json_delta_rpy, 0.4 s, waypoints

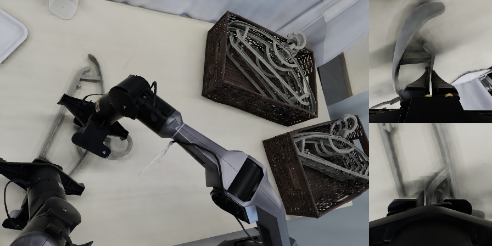R 344 127 20, -2 25 -97, -42 -88 -22, 22. L 258 212 26, 53 9 -84, 31 91 29, 7. Camera 162 206 684, 26 -45 -85, -8 -89 45

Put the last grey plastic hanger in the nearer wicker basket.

{"right": {"rotation": {"roll": 0.5, "pitch": -0.4, "yaw": -0.6}, "grip": 0.00}, "left": {"position": {"x": 0.2, "y": -0.2, "z": 0.1}, "rotation": {"roll": -0.3, "pitch": 0.3, "yaw": -0.5}}}
